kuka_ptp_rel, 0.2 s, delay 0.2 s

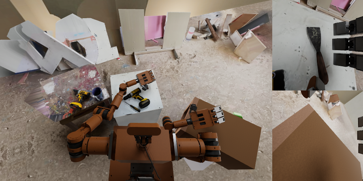R joints 102 -106 -117 -116 60 -89 -114, 286 -445 282, 53 -4 -85, 50 82 28, 114, tips -129 -30 147, -226 -162 111, -204 -195 108, -175 -220 96. L joints -135 -106 -84 34 -82 -44 -62, 654 -43 50, 11 31 -94, 97 -26 3, 52, tips -133 57 131, -146 118 129, -121 144 128, -95 168 117. Camera -129 26 1310, 49 2 -87, 2 -100 -2

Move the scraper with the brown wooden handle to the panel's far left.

L: PTP_REL {A1 -1.50, A2 0.28, A3 -0.76, A4 -3.59, A5 -0.71, A6 -2.11, A7 2.34}
L: GRIP(51.0)
